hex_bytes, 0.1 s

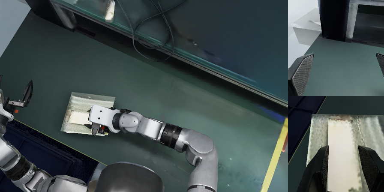R -169 891 138, -86 49 16, 19 2 98, 37. L -355 777 227, 18 26 95, 98 -1 -18, 82. Camera 959, 0 97 23, 100 0 0

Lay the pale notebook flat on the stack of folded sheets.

7F98017FD7F57FF7F7FFF800800800800800800000
